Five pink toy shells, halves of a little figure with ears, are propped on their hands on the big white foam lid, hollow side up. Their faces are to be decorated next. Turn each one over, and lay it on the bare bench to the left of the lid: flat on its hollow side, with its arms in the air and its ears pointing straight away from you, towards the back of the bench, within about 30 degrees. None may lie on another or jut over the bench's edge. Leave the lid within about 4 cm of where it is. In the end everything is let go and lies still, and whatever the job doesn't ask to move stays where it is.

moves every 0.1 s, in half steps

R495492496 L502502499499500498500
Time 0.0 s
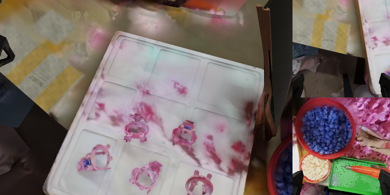C563 R602630262523585547588502453090 L432630340522589540588499453090

R493482492 L506502499498500497500
R455486503494498506500 L518506495492500486500
R418490515489498513500 L530510492487500477500
R381520534482496517500 L544516488482500469500
R372546539476504518500 L552520486478500462500
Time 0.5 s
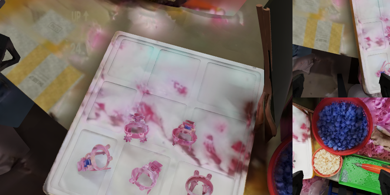C563 R587630267515588546592504462090 L435631339529589536588490453090

R374568538472510511500 L558520485477500460500
R379582535472516507500 L562516483476500458500
R383588533477518500500 L564514484478500457500
R387584537483518494500 L566514483477502456500
R390584538491518489500 L566512483477502456500
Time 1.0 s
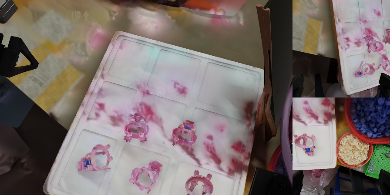C563 R557646275510595530594501466090 L444636336547585525584465458090

R390586538495516487500 L569508483479502455500
R393592534500514484500 L569506483479502455500
R394594533503512482500 L570506481479502455500
R411598530508512482500 L564500484480502456500
R426598528510512485500 L560496484481502458500
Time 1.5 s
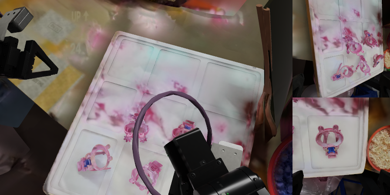C563 R533667279517595526594491468090 L454640334565575515574443466090

R460584527511512487500 L548488487485502462500
R485570527511510491500 L541488488488502468500
R504542523509508492500 L531484489492502474500
R510524517508506493500 L524482489495504480500
R510510513505506493500 L516482488498504485500
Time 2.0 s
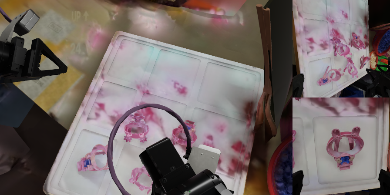C563 R528677283520593530593491466090 L459640334573567512567432470090

R512506505502506492500 L514484488498504489500
R513508499499504491500 L511488487497504490500
R514506496499504491500 L511486487498504492500
R516506496498504492500 L511486487499504491500
R517506493498504492500 L509488488499504491500
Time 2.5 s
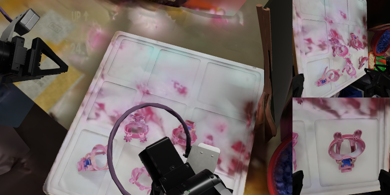C563 R528678284520593531593492465090 L459640334574566511566431471090

R515506494498504492500 L509488488499504491500
R515506494498504492500 L508488486498504492500
R515506494498504492500 L508486486498504492500
R515506494498504492500 L508486486499504494500
R514506492497504490500 L508486486499504494500
R516506491497504490500 L508486486498504492500
R517506493497504490500 L508486486498504492500
R515506494498504492500 L508486486499504494500
R515506494498504492500 L508486486499504494500
R515506494498504492500 L508486486499504494500
R515506494498504492500 L508486486499504494500
R517506493497504490500 L508486486499504494500
R515504494498502492500 L506486487499504494500
R513504495498502492500 L504488491499502494500
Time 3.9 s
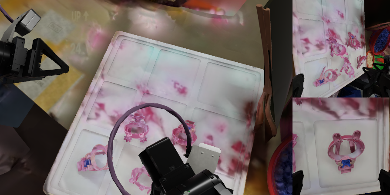C563 R528678284520593531593492464090 L460639333576565510564430470089

R512504493496502493500 L503492494
R510504494496502493500 L500496496
R510504494496502493500 L501496497
R510504494496502493500
R510504494496502493500
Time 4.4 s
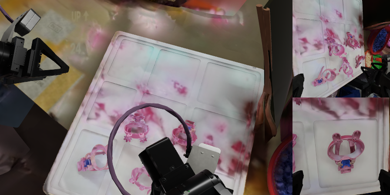C563 R528678284521593531593491464090 L460639332576564510564429470089

R508506498498500497500 L501498497
R502506503500496500500 L502500499500500496500
R508514509501492502500 L504502502501496490500
R512524514501486502500 L507504505502494483500
R521542525505486504500 L508506507502492476500
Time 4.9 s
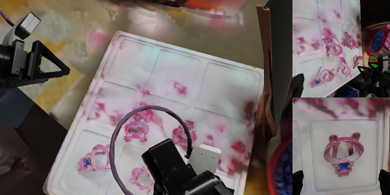C563 R530681284522593531594489466090 L461640331579561510561426471089

R523552535509486508500 L511502512503492473500
R512552537514486513500 L512498514504492470500
R498542540518484515500 L512494516505492469500
R486524536517486513494 L511492512505492469500
R484508532516488512494 L510490510505494469500
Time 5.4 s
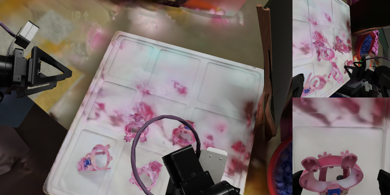C563 R535691288517592536595494470086 L463642331587547513549416475089

R484500525512492509460 L510488510505496469500
R490498515507494508462 L509488508505498469500
R493498508504494507480 L510490506506500471500
R494498506503496505488 L510490501507502473500
R496498505500496504488 L509488499508502474500
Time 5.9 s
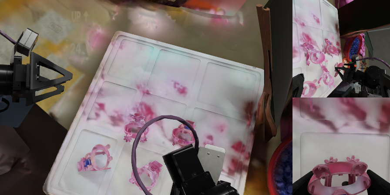C563 R534691290515591539596496472059 L465643329594533514535409477089

R496498505502496503488 L508486498507504475500
R496486505503496505490 L510488497507504475500
R494476506503496505490 L509488495506506478500
R488436511508494514490 L509490492507508480500
R482394517513492523490 L510488490507508480500
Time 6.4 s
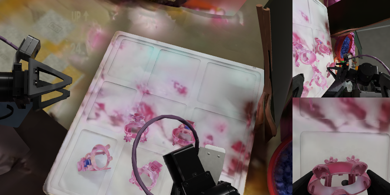C563 R533690290514591539596497472059 L467643327597520511522405477089

R464366534520488544490 L511490487508508482500
R449360548529484562490 L511492487506508483500
R433382552528480574490 L514490485509510483500
R420402553527476579490 L516490484510510485500
R405404564530474584490 L517492481508512486500
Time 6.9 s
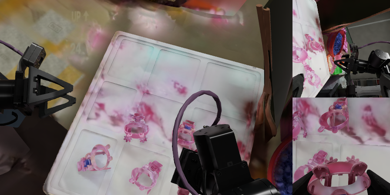C563 R526673298482585549592533477059 L469644323599511505512404476089

R399396574536474587490 L518496483506510487500
R395392579541474592490 L521498484505510488500
R394396581541476592490 L523500484503510489500
R397406578539474593490 L528498484506510490500
R400412571537474592490 L530498485506508490500
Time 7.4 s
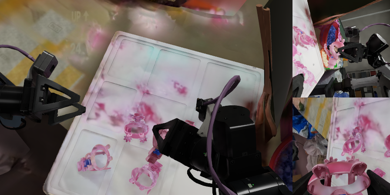C563 R508661312441556558565576493059 L473645318600505495504403476089

R409408566537476589490 L539496484506508490500
R415398560541476587490 L547496489504506491500
R425394550543478579490 L551494496505500493500
R434396538542480573490 L551494505505496493500
R445404525539482560490 L546490513508490493500
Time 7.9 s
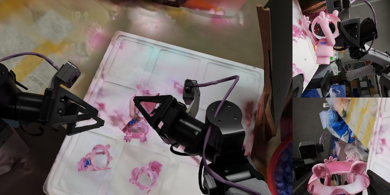C563 R495655325422517560525597505059 L482646311599502484499402478089

R451408514538482550490 L543490519508488493500
R459412505533484534490 L535484524508486493500
R468414500531488522490 L529482527508486493500
R479420496527490515490 L519482528509488495500
R483436494524490509490 L513484527509488495500
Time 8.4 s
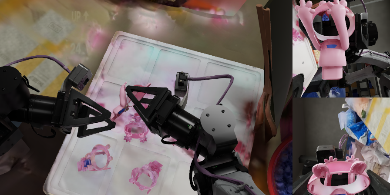C563 R490649328419500558509599512059 L487646311599502485498403478089

R486450492519492505490 L509488525507490496500
R486456492518492503490 L508492523507490496500
R486460492516492504490 L507490521507490496500
R486460492516492504490 L507490521507490496500
R486460492516492504490 L506490519507492496500
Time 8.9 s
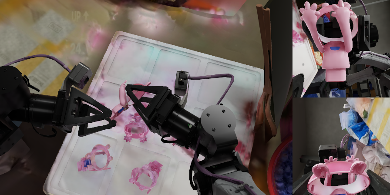C563 R490648328419500558509599513059 L488646312599502486498403478089

R486460492518492503490 L506490519507492496500
R486460492518492503490 L506490519507492496500
R488464491515492503490 L506490519507492496500
R492470493513494502490 L506488519507492496500
R492472493513494502490 L506488519507492496500
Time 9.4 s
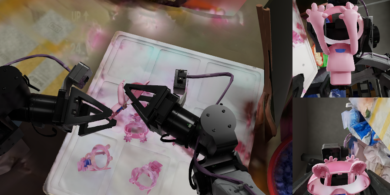C563 R490647328418498557508599515059 L488646312599501487498403477089

R492472493513494502490 L505490518507492496500
R492472493513494502490 L506492515505494497500
R492472493513496502490 L505492513505494497500
R493472495513496502490 L505494513505494497500
R493472495513496502490 L505492513505494497500
R493474495513496502490 L505492513505496497500
R493474495513496502490 L504492511505496497500
R493474495513496502490 L504494511505496497500
R493474495511496503490 L503492512505496497500
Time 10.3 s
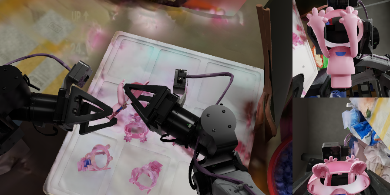C563 R490646328418497557507598516059 L488645313599501488498403477089

R493474495511496503490 L504492511505496497500
R493478495510496501490 L504494511505496497500
R494480497508496502490 L503494512505494497500
R494482497507496500490 L503494512505494497500
R494482497507496500490 L504492511503496498500
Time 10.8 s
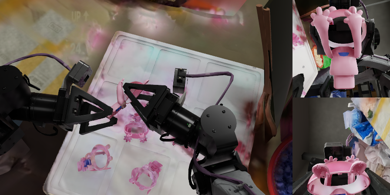C563 R489645328418496557507598517059 L488645313599501488498403476089

R495482496507496500490 L504494511503496498500
R495484496507496500490 L503494512503496498500
R495484496507496500490 L503494510503496498500
R496492498503498501490 L511494515502496503482
R500500500500500500490 L520496519501494509482
L519496517501496506491
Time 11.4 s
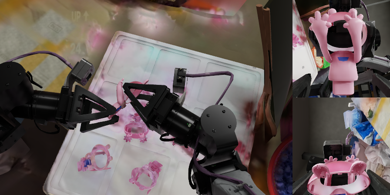C563 R489645327418496556507598517059 L490644313599502487499403477072

L511500515501494506500
L503504512502494503488
L503502512503494501488
L503496512504494500493
L503494512506494499500
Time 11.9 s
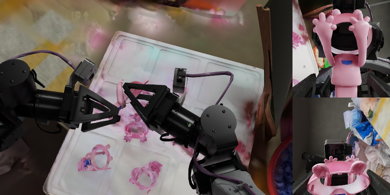C563 R489645327418496556507598517059 L490645314599505487502402478060

L502494511506494499500
L502494511506494499500
L502494511504496500460
L503494510504496500460
L503496510504496500479
R499492498 L502498511504494500487
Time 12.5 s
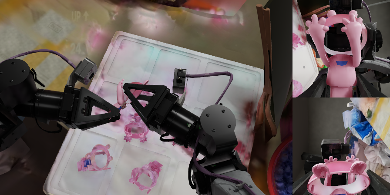C563 R489646328418497557507598517059 L490645314599504487501403477033

R499494498 L502498511504494500487
R499494498 L502498511504494500487
R499494498503500501531 L502498511504494500490
R499494498503500501531 L502498511503494501490
R499494498501500502521 L502498511
R499494498 L501496506
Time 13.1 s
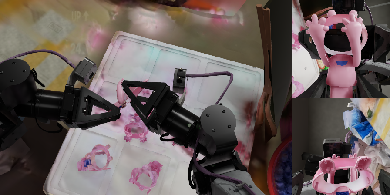C563 R489645328418496557507598517088 L491646314599505489503403478033

R499496498 L502494503
R499496498 L502492503
R506496494 L491492505
R511496491 L481492506505498497490
R529506490492508493500 L458494543514490501490
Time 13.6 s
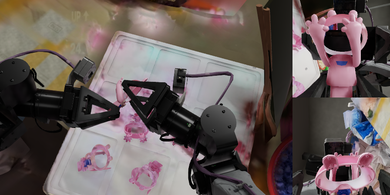C563 R489646327418496556507598516089 L490645316599505491503403477033

R544516488483516487500 L438498573522480506490
R547522494474524478500 L434508607530474513490
R551522505470532471500 L445510621535474517490
R546532513466536464500 L453518631539476524490
R545548514462536457500 L455536634535474528490
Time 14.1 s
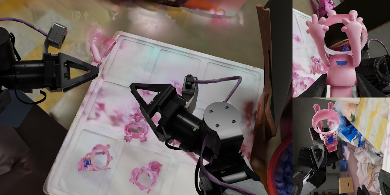C563 R495650327426516565519598498089 L478645340598513514517410460033

R541550511461532453500 L452548638533474534490
R539546503461530448500 L449554640534474538490
R535542489464526445500 L445556642532474544490
R537542481463522440500 L443560641531476547490
R542542473464518438500 L440566636529480550490
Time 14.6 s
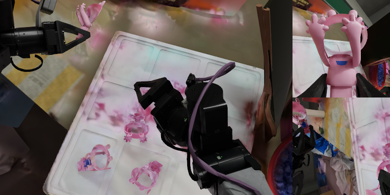C563 R500659329446549568543586472089 L469653369589530535545427448033

R549542469462516434500 L435574636528482553490
R553546463463512431500 L430582630524484558490
R556556456459510429500 L427586625520486560490
R559570450455506426500 L424592620517490562490
R562574444454504425500 L422596617515494563490
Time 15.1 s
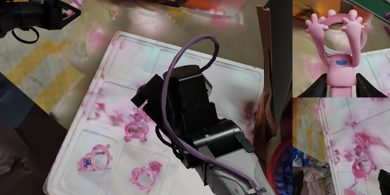C563 R506661326472575560566561456089 L458666396571550549570456443033

R567566441456500424500 L419608609510498566490
R568556438457496425500 L417616601506502566490
R570548441460492426500 L419624584502504564490
R573546442460490426500 L421630571498506561490
R573550447462490430500 L433630548494506550490
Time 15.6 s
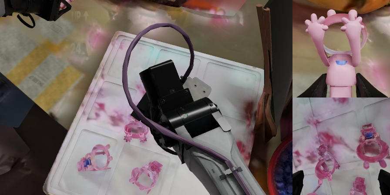C563 R515668319501590544583523450089 L445686417549570552579489440033

R572552452463488436500 L445624534493506541490
R564552463470490448500 L460604514493506527490
R555548475477492460500 L471584505494504517490
R543534482484494472500 L480554502496502509490
R534522487489496481500 L486534504
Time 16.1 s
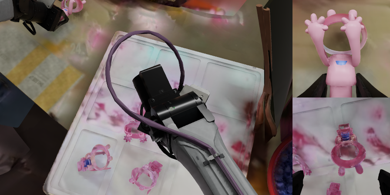C563 R521676316518592534588500453089 L440701419540578549578499437033

R529516486491498484500 L489524504
R526514485491498484500 L489520504
R525514483492500486500 L489520504
R526516485490500487500 L490520503
R526516485490500487500 L490520503
R525516483490500487500 L490520503
R523516484490500487500 L490520503
R523516484490500487500 L490520503
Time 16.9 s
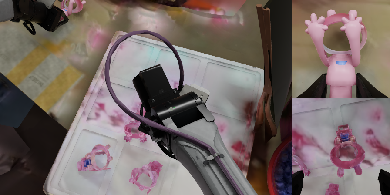C563 R522676316519592534589499454089 L439701419540578549578500437033

R525516483490500487500 L490520503
R525516483490500487500 L495516503
R525516483490500487500 L498506504
R525516483490500487500 L502496503
R525516483490500487500
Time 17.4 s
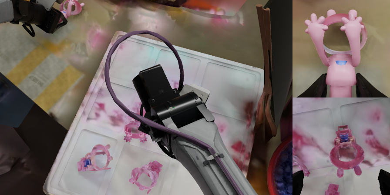C563 R522676316520592535589499454089 L438704419539578548578499438033

R521516484491500489500
R515514487492500491500
R511510491494500494500
R508506493495500496500
R506504494
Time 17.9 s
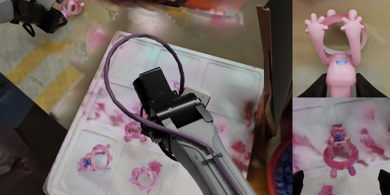C563 R524677315523592532589494454089 L438704419539578548578499438033

R506504494
R505504497
R505504497
R505504497
R505502497
R505502497
R505502497
R504506500499496498500 L500502500500500500525
R504508502499494498500 L500502500500500500525
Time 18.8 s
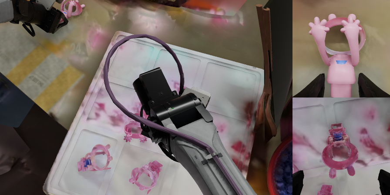C563 R524677314523592532589493455089 L438703420539578549578500438048

R506522510500488496500 L502502499500500500518
R509530516501482495500
R513548527506484499500 L502494499
R517562534510488501500 L499488498
R514554540515492505500 L499454494503500498500
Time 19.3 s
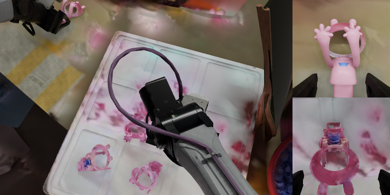C563 R527687315523592532592490462089 L438703420539578549578500438057

R506540543518494508500 L496422486506502499500
R496522537517494509495 L498396460512508497528
R492510530514496508495 L498370436520514495528
R491500524509496508460 L502364418530522492515
R493498516506498506462 L506370418536526491500
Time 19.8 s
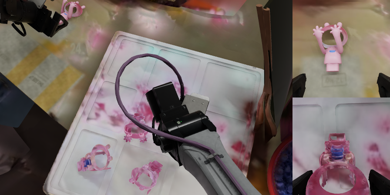C563 R528691319521590539593494464062 L437689410543574552575503434085

R496500509503500505480 L512390412539530491500
R497500506503500505488 L516406408539532491500
R497500506503500505488 L520412403541534490500
R497500506503500505488 L522412402542534489500
R497490506503500505490 L524410401542534489500
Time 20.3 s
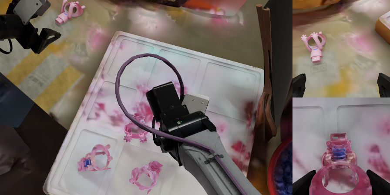C563 R528691320521590539593494465058 L439677391556561556563512424085

R497478506503500505490 L527410399542534489500
R488438507504502516490 L529414398542534489500
R479398507508504526490 L529420394542534489500
R458372511508510551490 L530426391541532490500
R439358510508514569490 L530430388541532490500
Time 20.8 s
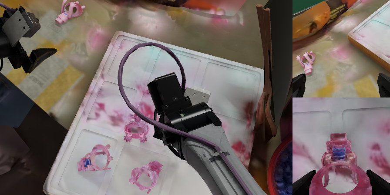C563 R525684321512591539593503463058 L443664372569545557550526418085

R424362504502518584490 L532432387539534491500
R412374500495518593490 L534434386538534490500
R404388493489514597490 L535440385538534490500
R399392489485512599490 L536446382536534491500
R399388489482510601490 L542450384536534491500
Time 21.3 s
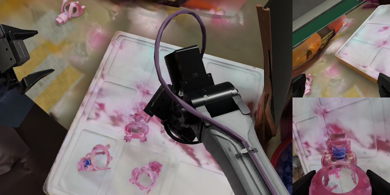C563 R510668322472590535576543451058 L448652353581528552538543418085

R397382490480506602490 L543450386536534491500
R397376490477502601490 L550454386533534490500
R398372492474498600490 L551456388533534490500
R402370490473492598490 L557462394533534490500
R408374488470486596490 L560466399532532491500
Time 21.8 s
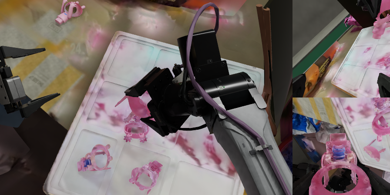C563 R492650320430568524544567440058 L458642333592512538524561424085

R417382483468480590490 L569472415527528491500
R425384481468476585490 L571476431526524492500
R438394480475474570490 L571486464519512494500
R450404481481476559490 L567494492511500496500
R463420484490480543490 L551502512505492497500
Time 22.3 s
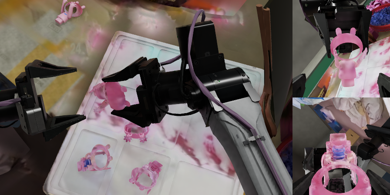C563 R481637319408539508522567429058 L475639320598505519511570429085

R470436485496484530490 L535498521505488497500
R481454488499486522490 L516484521506486494500
R485460490503488517490 L507472512509490492500
R487464489504490514490 L501476506508492493500
R488462491505490513490 L499482505506494494500
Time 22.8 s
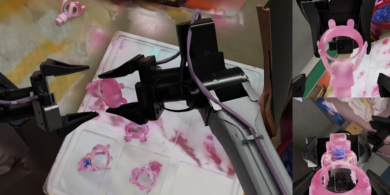C563 R480635318406534505520565427058 L479639323597505523513570430085

R490464490505490513490 L498486504502494496500
R490464490505490513490 L498488501
R490466490505490513490 L498488501
R490466490507490512490 L497488499
R490466490507490512490 L497488499
R490466490507490512490 L499488498
R490466490507490512490 L499488498
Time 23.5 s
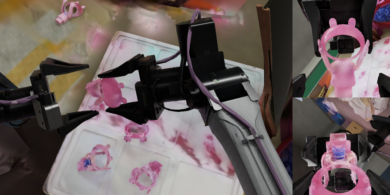C563 R479634318406533505519566427058 L479639323597504524514571431085

R490466490507490512490 L497488499
R491470492506492510490 L497490499
R492476493504494507490 L497490499
R494486494 L497488499
R495492496 L497490499
